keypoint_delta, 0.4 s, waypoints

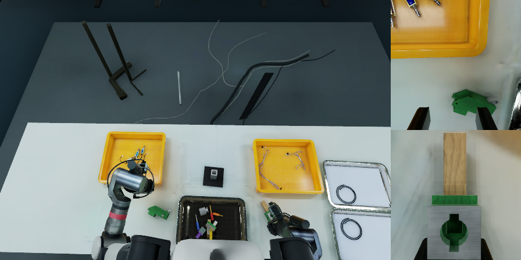R 374 1290 130, -14 94 32, 91 0 41, 36. L -266 1154 269, 4 100 9, 100 -4 -5, 45. Camera 1309, -2 89 45, 100 2 0

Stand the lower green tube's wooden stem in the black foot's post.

R490472507527500513461500485
